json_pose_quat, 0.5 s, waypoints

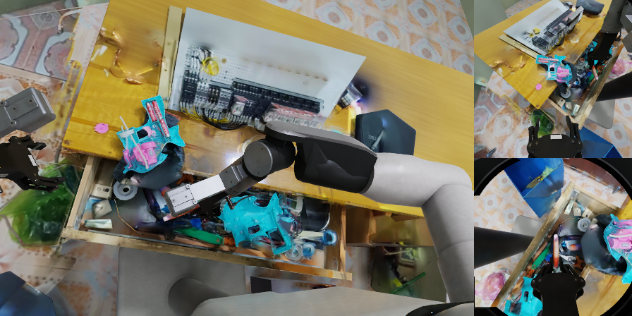R 244 58 130, -20 35 -91, 94 34 -7, 14. L 323 337 201, 25 -45 -86, -88 -48 -1, 68. Camera 149 174 811, 29 -31 -91, -7 -95 30
{"right": {"position": [0.244, 0.058, 0.130], "rotation": [0.187, -0.568, -0.797, -0.088], "gripper": 0.014}, "left": {"position": [0.323, 0.337, 0.201], "rotation": [0.135, 0.827, -0.494, 0.231], "gripper": 0.068}}

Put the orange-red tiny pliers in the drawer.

{"right": {"position": [0.241, 0.085, 0.115], "rotation": [0.081, -0.416, -0.905, -0.037], "gripper": 0.000}, "left": {"gripper": 0.069}}
